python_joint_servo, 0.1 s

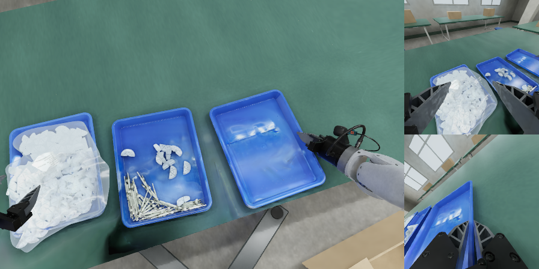R joints -43 -39 -19 -52 124 -11 36, 489 -304 25, 74 48 -48, 14 -80 -58, 7. L joints 138 -44 -133 -111 -40 27 -38, 353 400 238, 76 -32 -57, -37 -93 2, 83. Camera 152 38 858, 41 -5 -91, -12 -99 0
right.servo_j([-0.753, -0.686, -0.325, -0.907, 2.163, -0.199, 0.628])
right.gripper.move(0.007)
left.servo_j([2.414, -0.769, -2.324, -1.939, -0.694, 0.465, -0.661])
left.gripper.move(0.083)

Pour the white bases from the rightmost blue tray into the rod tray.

right.servo_j([-0.755, -0.692, -0.323, -0.905, 2.165, -0.198, 0.632])
right.gripper.move(0.000)
